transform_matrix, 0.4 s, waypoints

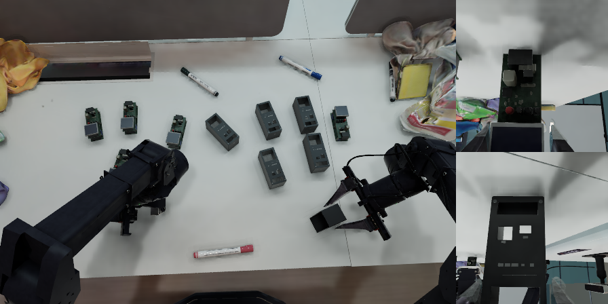R 272 -255 73, -26 70 -66, -93 -36 -1, 49. L 321 266 72, 0 75 -66, -100 -2 -3, 43. Camera 158 -3 756, 38 -2 -93, -3 -100 1
right matrix: 0.241 -0.935 -0.261 0.272 -0.614 -0.355 0.704 -0.255 -0.751 -0.009 -0.660 0.073; gripper: 0.049
left matrix: 0.032 -0.999 0.005 0.321 -0.661 -0.017 0.751 0.266 -0.750 -0.027 -0.661 0.072; gripper: 0.043

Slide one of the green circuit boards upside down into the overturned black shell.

right matrix: 0.284 -0.936 -0.210 0.268 -0.749 -0.353 0.560 -0.249 -0.598 -0.002 -0.801 0.073; gripper: 0.063
left matrix: 0.010 -1.000 0.003 0.318 -0.811 -0.006 0.585 0.272 -0.585 -0.008 -0.811 0.071; gripper: 0.058
